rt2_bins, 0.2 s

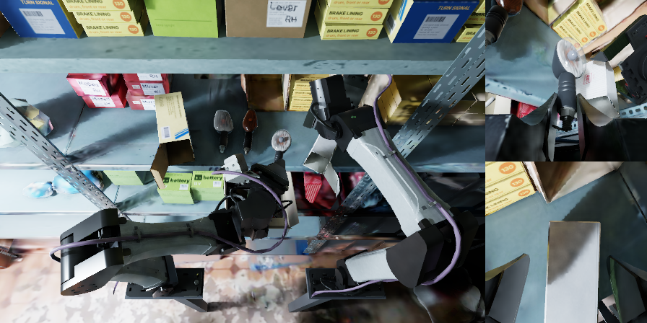R 363 -209 77, 70 -39 -59, -47 -88 2, 86. L 243 -48 72, 98 -18 -2, -10 -62 78, 21. Camera -119 41 679, 52 -1 -85, 0 -100 1

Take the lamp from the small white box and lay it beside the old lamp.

0 122 132 134 120 117 130 0 148 129 128 144 126 135 255
